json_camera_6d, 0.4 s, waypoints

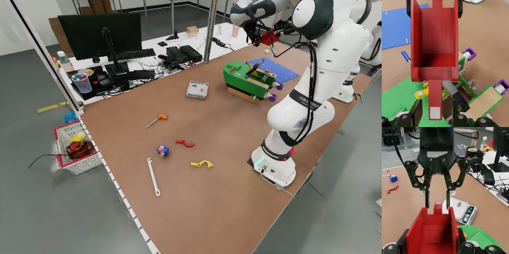R 518 -582 1020, -87 48 12, -31 -72 63, 57. L 403 -526 1026, 53 42 73, 30 71 -63, 40. Camera 752, 7 -67 -74
{"right": {"position": [0.518, -0.582, 1.020], "rotation": [-0.384, -0.507, -0.771, -0.310, -0.716, 0.625], "gripper": 0.057}, "left": {"position": [0.403, -0.526, 1.026], "rotation": [0.790, -0.558, -0.254, 0.300, 0.713, -0.633], "gripper": 0.040}}

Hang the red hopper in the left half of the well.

{"right": {"position": [0.518, -0.581, 1.020], "rotation": [-0.383, -0.506, -0.773, -0.310, -0.718, 0.623], "gripper": 0.017}, "left": {"position": [0.405, -0.524, 1.029], "rotation": [0.791, -0.555, -0.256, 0.309, 0.724, -0.616], "gripper": 0.040}}
